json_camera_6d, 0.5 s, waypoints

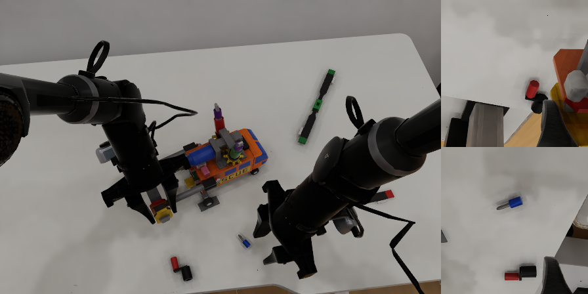R 74 155 619, -34 57 75, 30 82 -49, 38. L -102 106 670, 22 77 60, 88 -42 22, 33. Camera 718, 0 -51 -86
{"right": {"position": [0.074, 0.155, 0.619], "rotation": [0.891, -0.063, 0.449, 0.303, 0.818, -0.489], "gripper": 0.038}, "left": {"position": [-0.102, 0.106, 0.670], "rotation": [-0.418, -0.478, 0.773, 0.881, -0.422, 0.215], "gripper": 0.033}}

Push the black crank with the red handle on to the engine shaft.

{"right": {"position": [0.074, 0.155, 0.619], "rotation": [0.892, -0.061, 0.448, 0.302, 0.819, -0.489], "gripper": 0.038}, "left": {"position": [-0.109, 0.083, 0.652], "rotation": [-0.418, -0.478, 0.773, 0.880, -0.423, 0.215], "gripper": 0.039}}
